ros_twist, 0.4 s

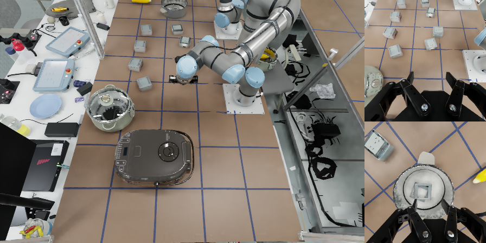R 503 -627 138, 0 0 -100, 79 -61 0, 72. L 426 452 256, 0 -50 -87, -100 -1 0, 88. Camera 469 1124 1033, -4 -48 -87, -100 0 5

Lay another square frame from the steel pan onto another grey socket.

right_twist: {linear: {x: -0.008, y: -0.016, z: 0.001}, angular: {x: 0.00, y: 0.00, z: -0.03}}
right_gripper: {position: 0.072}
left_twist: {linear: {x: 0.000, y: 0.000, z: 0.000}, angular: {x: 0.00, y: 0.00, z: 0.00}}
left_gripper: {position: 0.088}
